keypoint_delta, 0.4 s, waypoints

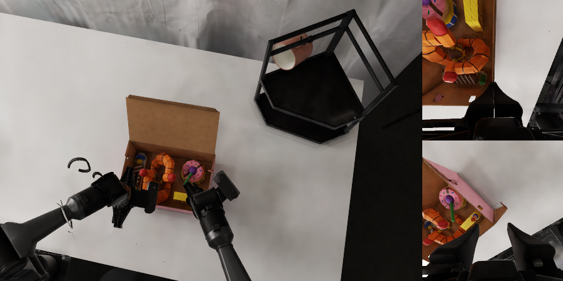R -17 1147 130, -3 100 4, 62 5 -78, 58. L -231 1177 163, 1 100 2, -17 2 -99, 2. Camera 1272, 0 96 28, 100 0 0

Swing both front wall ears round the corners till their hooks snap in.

R498514501503501500509498493 L501500500499500504497500496
